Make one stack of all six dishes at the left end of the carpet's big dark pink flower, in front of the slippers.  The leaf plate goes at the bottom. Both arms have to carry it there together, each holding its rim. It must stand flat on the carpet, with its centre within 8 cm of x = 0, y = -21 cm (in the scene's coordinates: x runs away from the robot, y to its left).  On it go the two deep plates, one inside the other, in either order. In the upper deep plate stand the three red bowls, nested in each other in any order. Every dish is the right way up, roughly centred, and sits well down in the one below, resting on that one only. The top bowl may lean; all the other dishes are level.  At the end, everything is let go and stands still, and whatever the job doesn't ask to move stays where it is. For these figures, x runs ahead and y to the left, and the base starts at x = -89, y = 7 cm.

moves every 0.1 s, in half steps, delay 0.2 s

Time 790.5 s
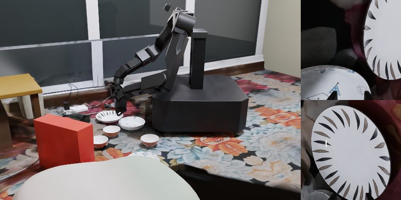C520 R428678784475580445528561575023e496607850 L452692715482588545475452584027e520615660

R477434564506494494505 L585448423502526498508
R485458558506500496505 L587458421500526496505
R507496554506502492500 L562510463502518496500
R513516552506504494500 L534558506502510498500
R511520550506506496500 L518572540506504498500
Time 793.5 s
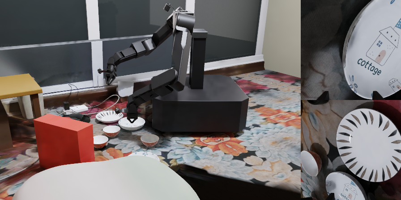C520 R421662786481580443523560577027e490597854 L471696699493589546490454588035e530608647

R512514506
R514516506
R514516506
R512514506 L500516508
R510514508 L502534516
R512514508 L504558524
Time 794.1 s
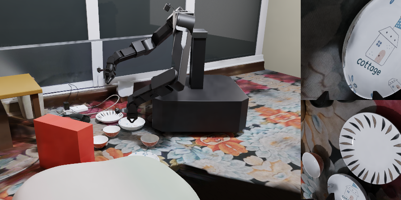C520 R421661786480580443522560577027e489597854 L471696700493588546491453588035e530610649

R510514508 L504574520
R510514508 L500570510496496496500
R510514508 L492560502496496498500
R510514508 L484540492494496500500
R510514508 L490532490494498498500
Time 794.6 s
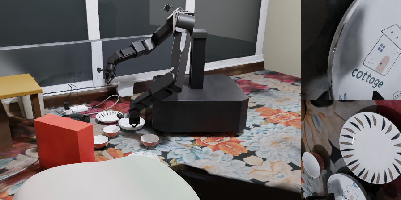C520 R421661785481580443522560577027e490597854 L473711708494587548490451587035e527616657

R510514508 L490516490496500502464
R510514508 L488508484496498502464
R508510506 L488502486496498500479
R502506506 L488500490498500502495
R500502506 L484498492
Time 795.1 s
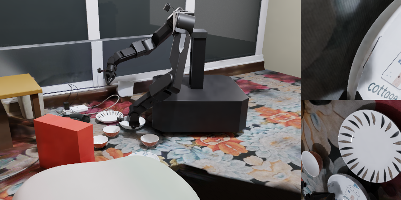C520 R422662785482580443523560577027e490597854 L473714708494588547489453588004e526618660

R500502506 L486498492
R500502506 L484498492
R500502506 L484498494
R500502506 L484498494
R500502506 L484496494
R500502506 L484496494
R500502506 L486496494
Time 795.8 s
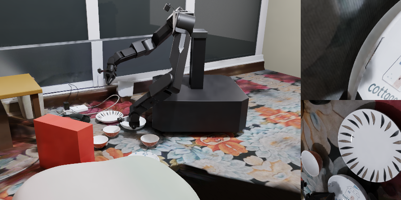C520 R422662785482580443523560577027e490598854 L473714708494588547490453588004e526618660

R500502506 L486496494
R500502506 L486496494
R500502506 L486498494
R498502506 L486498492
R498502506 L488498494
R498502506 L488498496
R498502506 L488498496
R498502506 L490498496
R498502506 L490498498
R498502506 L490498498
R498502506 L490498498
R500502504 L490498498
R500502504 L490498498
R500502504 L492498498
R500502504 L496498500
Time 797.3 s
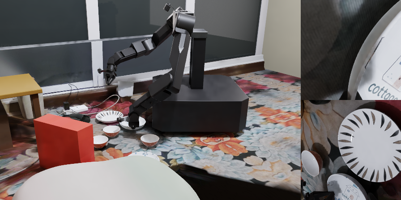C520 R422662785482580443523560577027e490598854 L472714707494588546490453588004e525618660

R500502504
R500502504
R500502504 L500476500
L500450500
L492412512504500502496
L490394512
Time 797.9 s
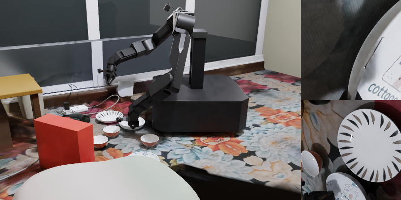C520 R422662786482580443523560577027e490597855 L471711707494589545489455589004e525617659

L456420550506490506496
L425450585506478506496
L405476611508474504496
L391478621510474506496
L391490597506470502496
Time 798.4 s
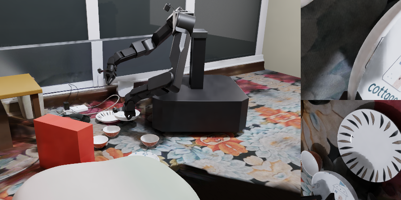C520 R422662786482580443523560577027e490597855 L460697717488590543476456586004e522616661

L399500579502470500496
L418518561500474498496
L434530554502478498496
L466538526502486498496
L492538500502494496496
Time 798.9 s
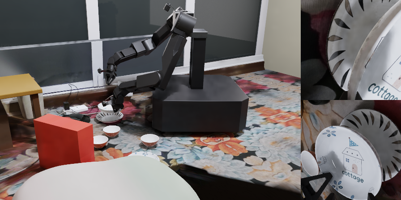C520 R422662786482580443523560577027e490597855 L436698740476588541459453578004e508622682

L504526486
L500512484
L494498494
L492494498
L492494496
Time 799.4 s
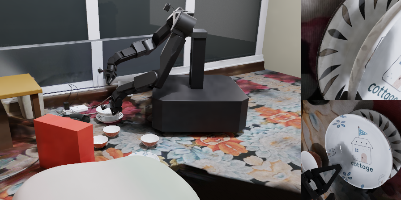C520 R422662786481580443523560577027e490597855 L437703740477589540457454578004e505622688

L492494496
L494494500
L496496500
L496496500
L496496500
L496496500
L496496500
L496496502
L496496502
L496496502
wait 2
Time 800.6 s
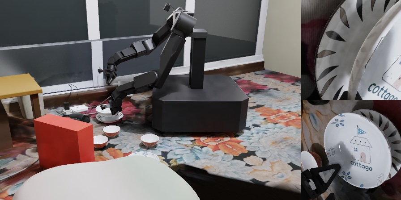C520 R422662786481580443523560577028e490597855 L436703740477588541457453577004e505622688

hold
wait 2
L504512498498500498496
L508522498498500496496
L512536494498500492496
L518548492498498488496
